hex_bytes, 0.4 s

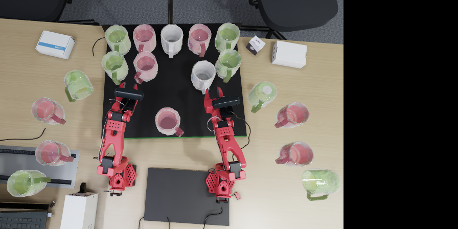R 149 772 293, -14 38 91, -99 -1 -15, 35. L -144 737 298, 15 53 84, 98 1 -18, 35. Camera 919, 0 97 25, 100 0 0

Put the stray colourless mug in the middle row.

8308427F97C88727E6B15800800800800800800B0E
